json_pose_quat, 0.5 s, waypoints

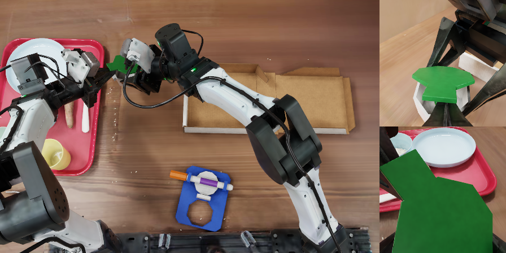R 434 196 125, 21 85 -48, 97 -24 0, 63. L 412 234 161, 54 -77 -35, -81 -59 4, 0. Camera 45 44 905, 29 0 -96, -2 -100 -1
{"right": {"position": [0.434, 0.196, 0.125], "rotation": [0.312, -0.679, -0.530, -0.401], "gripper": 0.063}, "left": {"position": [0.412, 0.234, 0.161], "rotation": [0.272, 0.738, -0.365, 0.499], "gripper": 0.000}}

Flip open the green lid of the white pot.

{"right": {"position": [0.423, 0.203, 0.126], "rotation": [0.319, -0.669, -0.542, -0.396], "gripper": 0.051}, "left": {"position": [0.424, 0.214, 0.185], "rotation": [0.276, 0.713, -0.381, 0.520]}}
